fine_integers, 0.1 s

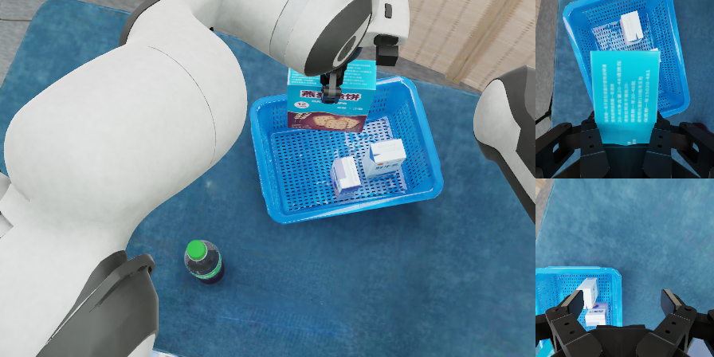R 608 -291 333, 0 0 -100, -89 -46 0, 85. L 648 3 327, 0 -3 -100, -98 -21 1, 43. Camera 225 -25 1082, 30 9 -95, 30 -96 0
60836,-29072,33265,-26826,16338,31,8450,64817,303,32734,24246,-19593,260,4319

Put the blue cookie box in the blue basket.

60836,-29073,33268,-26828,16339,35,8465,69007,-5037,27695,26572,-16841,-33,344
